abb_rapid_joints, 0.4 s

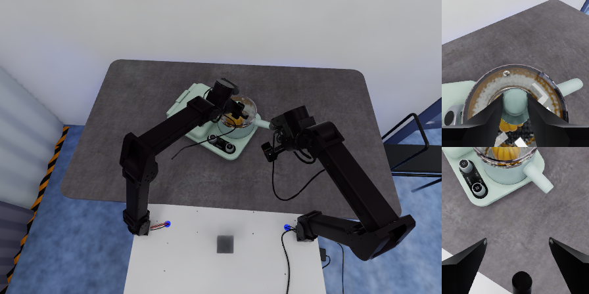R joints 25 69 70 -64 -1 -6, 256 -187 214, 37 21 -90, 50 -87 0, 87. L joints -37 114 99 -24 2 0, 445 -48 190, 59 -48 -65, -63 -78 1, 30. Camera -124 -12 920, 46 3 -89, 3 -100 -1
T_ROB_R: MoveAbsJ [24.7,69.3,70.1,-64.0,-1.2,-6.1], vmax, fine, tool0;
T_ROB_R: g_MoveTo 87.1;
T_ROB_L: MoveAbsJ [-36.7,114.2,99.1,-24.4,1.8,0.1], vmax, fine, tool0;
T_ROB_L: g_MoveTo 30.3;

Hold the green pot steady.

T_ROB_R: g_MoveTo 87.8;
T_ROB_L: MoveAbsJ [-36.7,114.3,96.6,-21.1,1.0,-0.5], vmax, fine, tool0;
T_ROB_L: g_MoveTo 0.0;
